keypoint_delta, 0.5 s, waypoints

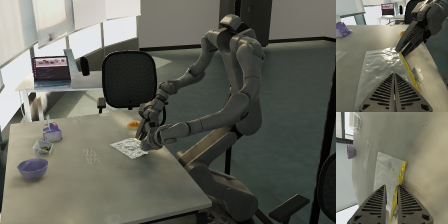R -156 805 1802, -43 64 -63, 37 77 52, 30. L -133 815 1692, -39 55 74, 89 2 45, 0. Camera 834, 0 34 94, 100 0 0

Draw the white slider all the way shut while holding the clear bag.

R489497513481503517482496508 L504509499502503499502504499
